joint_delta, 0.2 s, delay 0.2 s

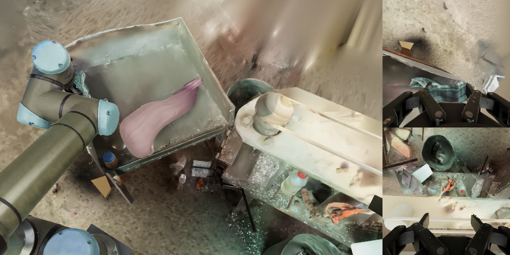R joints 45 -127 111 -96 -70 -41, 378 -319 428, 49 1 -87, -2 100 0, 88. L joints 104 -100 126 -136 -67 32, 385 603 229, 21 47 -86, 17 85 50, 73. Camera 82 -28 991, 42 23 -88, 48 -88 0

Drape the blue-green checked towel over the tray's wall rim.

L615490522454409549460
